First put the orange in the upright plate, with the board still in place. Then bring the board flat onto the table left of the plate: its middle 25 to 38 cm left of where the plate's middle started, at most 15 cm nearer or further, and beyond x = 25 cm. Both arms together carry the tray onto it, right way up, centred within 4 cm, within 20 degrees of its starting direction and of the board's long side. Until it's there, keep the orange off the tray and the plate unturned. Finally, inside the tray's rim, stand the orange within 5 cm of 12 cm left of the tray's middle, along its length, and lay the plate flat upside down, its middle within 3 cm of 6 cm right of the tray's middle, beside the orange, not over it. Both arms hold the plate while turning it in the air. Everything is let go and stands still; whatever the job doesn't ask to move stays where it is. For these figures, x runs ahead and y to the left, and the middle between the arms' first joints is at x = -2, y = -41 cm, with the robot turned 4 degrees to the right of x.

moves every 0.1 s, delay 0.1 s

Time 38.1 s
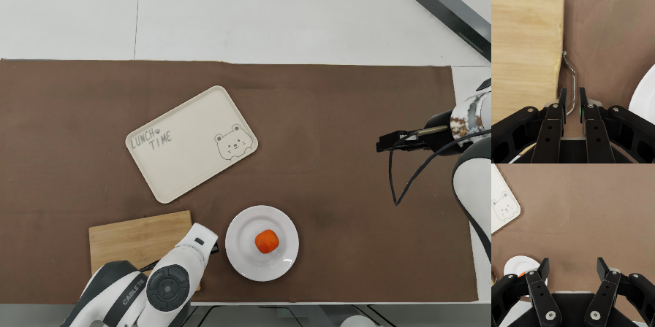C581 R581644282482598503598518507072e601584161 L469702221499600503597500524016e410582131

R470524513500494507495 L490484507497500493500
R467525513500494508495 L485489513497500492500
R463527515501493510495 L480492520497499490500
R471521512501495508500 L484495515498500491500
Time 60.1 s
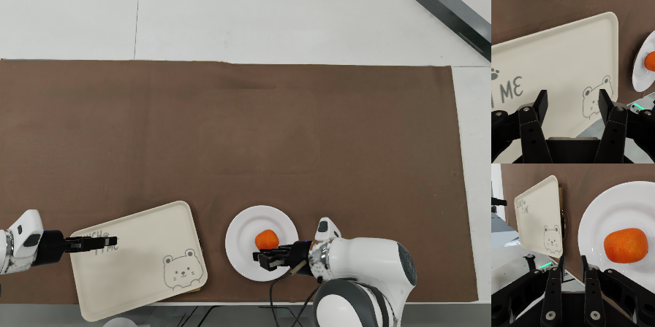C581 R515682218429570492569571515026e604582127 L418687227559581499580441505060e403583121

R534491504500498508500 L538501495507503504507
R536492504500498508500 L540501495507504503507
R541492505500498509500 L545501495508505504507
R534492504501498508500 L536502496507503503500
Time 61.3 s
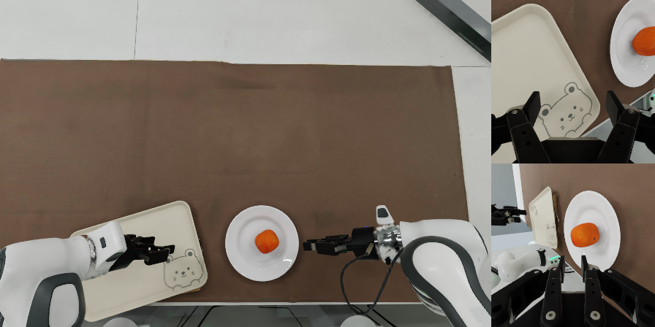C581 R547681224418556489556583507026e608582129 L454686224551586500583451475075e404585114

R521508511501497506500 L536499499506505502500
R516511512501497505500 L539498500506505502500
R514515512501497505500 L545499501507506503500
R510511511501497505500 L539501502505504502500
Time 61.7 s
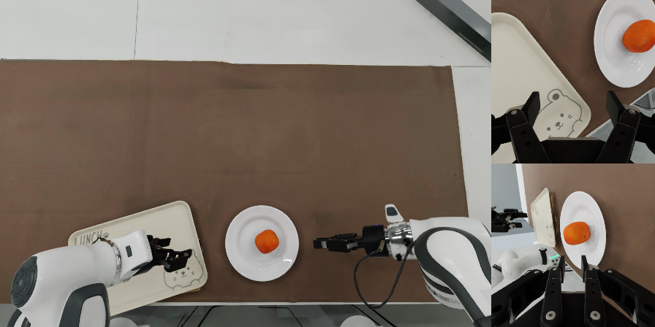C581 R553686225416553489553585505026e608581134 L465685222547588502583456465075e404585114

R506515511502497504500 L541502503505505502507
R501519511502497504500 L543504504505506501508
R498524511503497504500 L548504505505507502507
R497519512503498504500 L541505504503505501500
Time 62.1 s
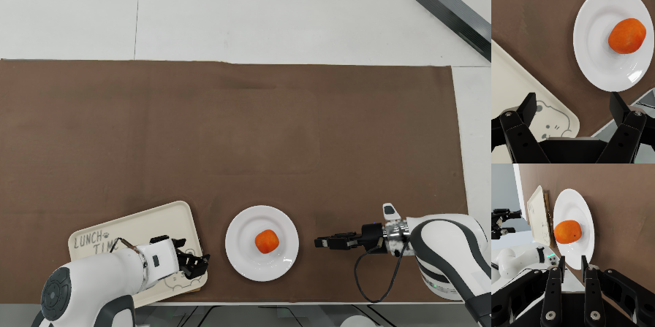C581 R554692224416553486553585505026e607581141 L477684221545589504581462455082e405585115

R494522515503500504500 L542505504503505502500
R491525517504501505500 L543506505504506502500
R489530517504501504500 L548506505505508503500
R489525515504500504500 L538506504504506503500
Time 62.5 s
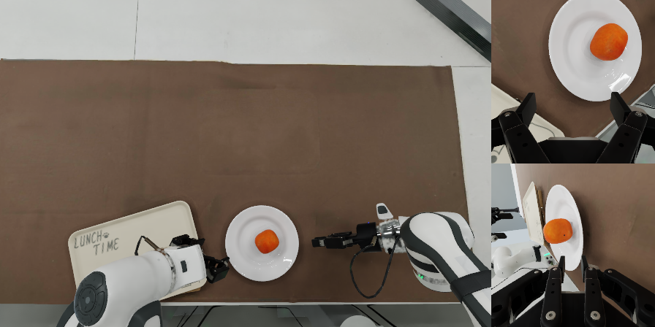C581 R554700224416552485552585504026e606582148 L489683221544590505578465448082e407584120

R489516515504500503500 L539509505503505504506
R490506516504500503500 L538511506503504504506
R491499517505501503500 L540513507503504503506
R492497517505501503500 L533512506502503502500
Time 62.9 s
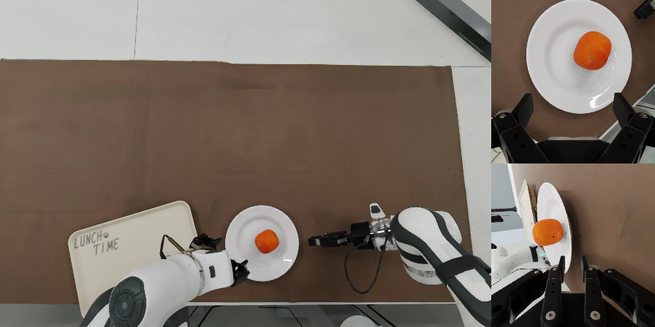C581 R554705223416552484552585504026e605582153 L500684220541591506575470442088e410583126

R492497516505501503500 L528514507
R492497515505501503500 L523514508
R494498512504501503500 L521514508
R496501508502500502500 L518513507
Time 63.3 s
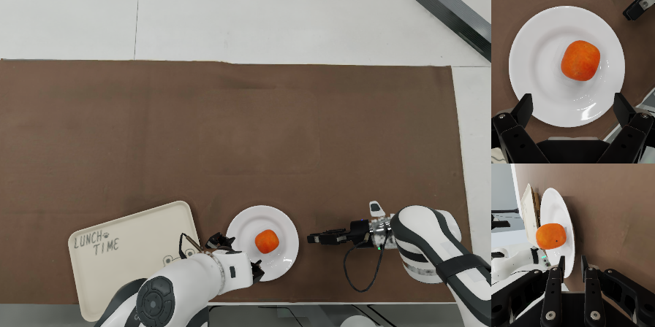C581 R552703226415551486550586506026e604583154 L507687220541591506574470440088e412583132

R498502505 L516512507
R500502502 L513511507
L512510507
L512510507
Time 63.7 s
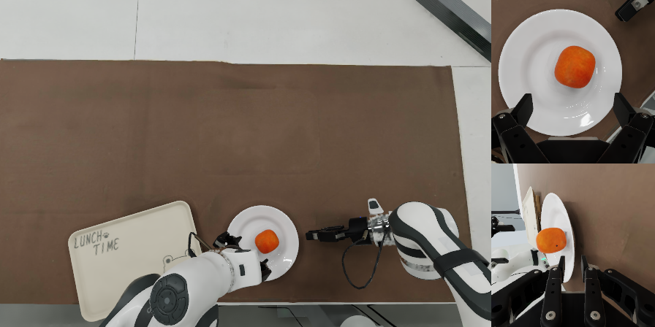C581 R552705228415550486550586507026e604583155 L511688221541591506574470440088e413582136

R500497499 L512510507
R500497499 L510509507
R500497498 L507507507
R499497498 L504506507
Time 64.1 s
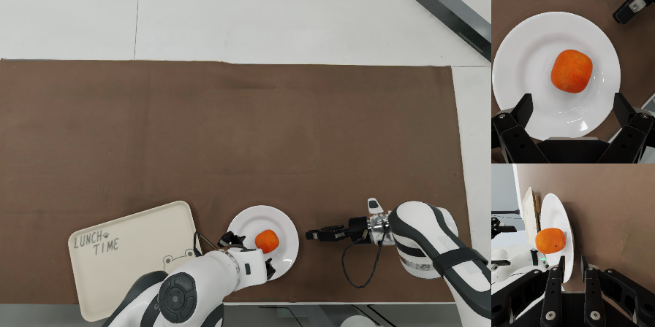C581 R552705228415550486550586507026e604583156 L514690221541591506574470440088e414583139

R500497498 L503505506
R500497498 L502505506
R500497499 L502505505
R500498499 L502505504
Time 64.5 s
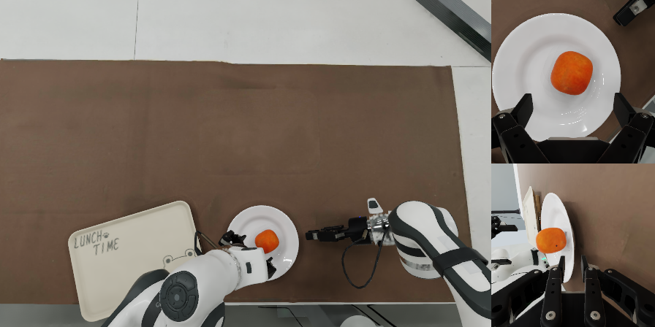C581 R552705228415550486550587507026e604583156 L514690222541591506575471440088e414583140

R500498499 L502504503
R501498499 L502502502
R501498499
R501498500
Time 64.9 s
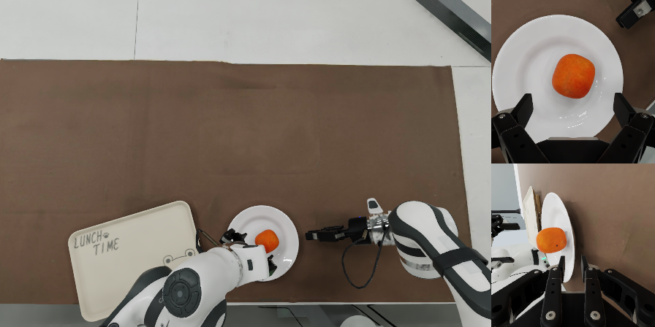C581 R551704228414550486549587507026e604583156 L514691223541591506575471441088e414583142

R501498500
R501498500
R501498500
R501498499
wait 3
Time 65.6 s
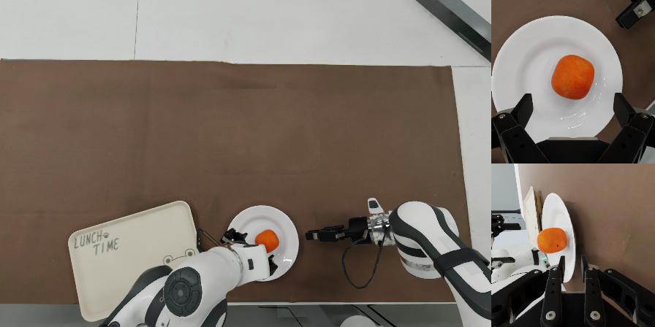C581 R552704228414550486549587508026e604583155 L515691223541591506575470441088e414583142

hold
R500501498
R500501498
R500501498
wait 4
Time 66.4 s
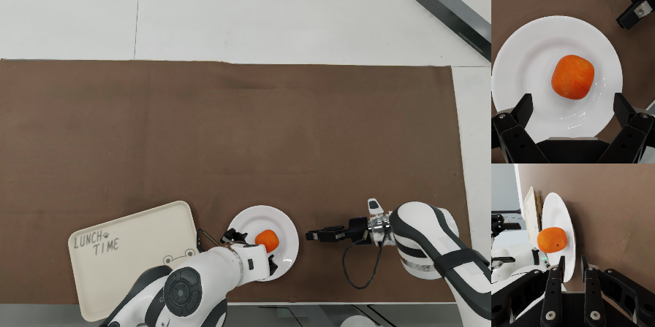C581 R552704227414550486549587507026e604583155 L515691223541591506575470441088e415583143

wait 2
L504512500
L509524501
L514533501
L517538502
L517537503
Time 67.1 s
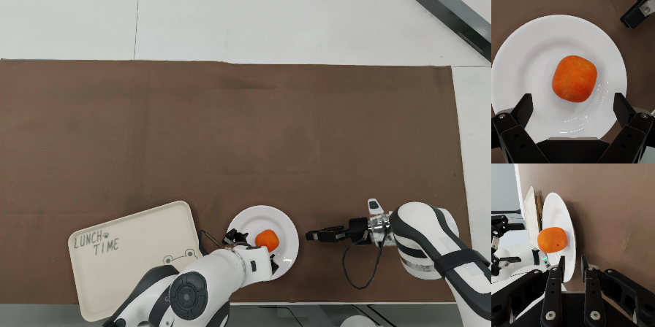C581 R552704227414550486549587507026e604583155 L516696223539592509576473440088e415583146

L514528503497501498500
L513523503497501498500
L513518502
L514515502
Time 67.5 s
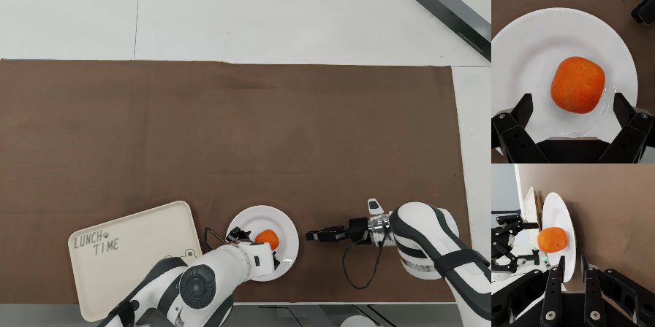C581 R552704227414550486549587507026e604583155 L518703223539592508575473440088e417585154

L514515502
L514515502
L513515503
L513515503
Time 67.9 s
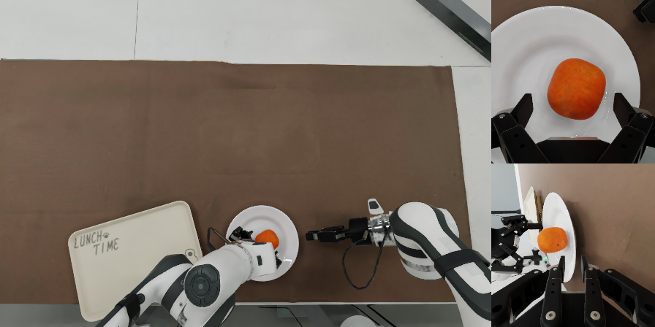C581 R552704227414550486549587507026e604583155 L519705223539592508575473440088e417585157

L512514504
L510512504
L509510504
L508508504
